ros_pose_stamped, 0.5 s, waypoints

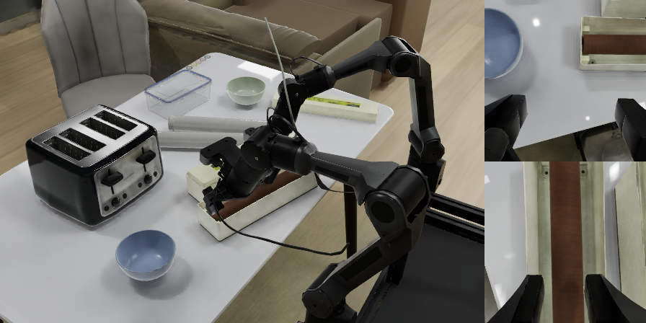R 301 25 100, 11 35 -93, 95 -33 -2, 30. L 260 235 189, 45 -15 -88, -32 -95 -1, 71. Camera -233 948 939, 43 -67 -60, -84 -54 0
right_pose: {position: {x: 0.3015, y: 0.0247, z: 0.1003}, orientation: {x: -0.801, y: -0.569, z: -0.149, w: 0.116}}
right_gripper: {position: 0.0304}
left_pose: {position: {x: 0.2601, y: 0.2352, z: 0.1893}, orientation: {x: 0.956, y: -0.157, z: 0.244, w: 0.036}}
left_gripper: {position: 0.0707}

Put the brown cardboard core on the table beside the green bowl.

right_pose: {position: {x: 0.3028, y: 0.0258, z: 0.0556}, orientation: {x: -0.798, y: -0.572, z: -0.153, w: 0.113}}
right_gripper: {position: 0.0361}
left_pose: {position: {x: 0.2602, y: 0.2353, z: 0.1892}, orientation: {x: 0.956, y: -0.157, z: 0.244, w: 0.035}}
left_gripper: {position: 0.0704}
